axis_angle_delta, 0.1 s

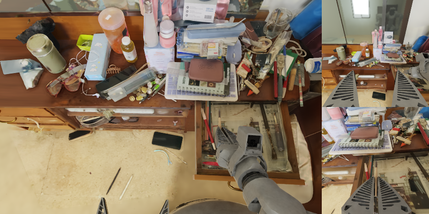R 562 34 58, 68 10 -72, 1 -99 -12, 7. L 338 266 269, 93 2 -37, 2 -100 1, 119. Camera 370 192 717, 38 7 -92, 5 -100 -5

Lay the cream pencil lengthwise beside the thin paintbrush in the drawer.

right position: 0.4 0.9 -2.3; rotation: 0.39 0.89 0.24 2.2; gripper: 0.0
left gripper: 11.9
